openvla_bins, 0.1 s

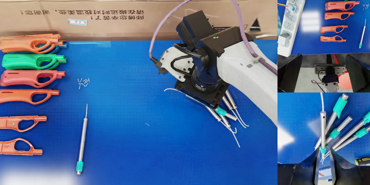R 168 18 819, -1 30 95, 50 -83 27, 19. L -354 -40 552, 2 -11 99, 100 4 -1, 87. Camera 817, 0 -36 -93

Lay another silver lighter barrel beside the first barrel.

128 131 132 125 129 128 56 128 128 128 128 128 128 255
